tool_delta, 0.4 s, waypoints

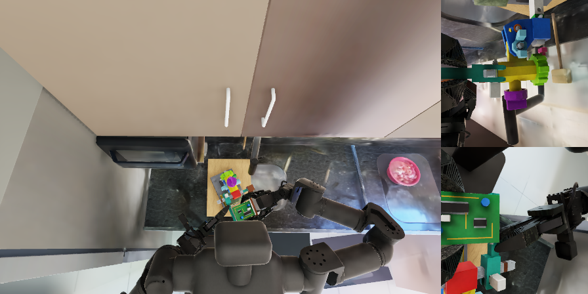R 122 1136 150, -64 73 -22, -40 -7 91, 70. L 47 1138 166, 73 -1 68, 4 -100 -6, 16. Camera 1347, 1 92 39, 100 -1 0

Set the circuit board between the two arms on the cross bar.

R494501498499491500458 L500500500500500500484
